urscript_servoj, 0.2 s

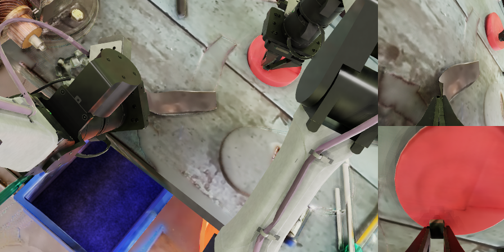R joints -28 132 106 -67 0 -5, 377 -428 39, -6 3 -100, -38 -92 -1, 11. L joints -53 120 57 27 3 -55, 300 -186 39, 44 -68 -59, -18 -71 68, 0. Camera -1 0 707, 34 -34 -88, -12 -94 32
servoj([-0.4806, 2.3079, 1.8421, -1.1742, 0.0000, -0.0937]) # right
rq_move(223) # right
servoj([-0.9267, 2.0994, 1.0019, 0.4650, 0.0517, -0.9636]) # left
rq_move(255) # left

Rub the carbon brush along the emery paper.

servoj([-0.4328, 2.1683, 1.6900, -1.1044, -0.0005, -0.1619]) # right
rq_move(255) # right
servoj([-0.9265, 2.0994, 1.0019, 0.4652, 0.0517, -0.9661]) # left
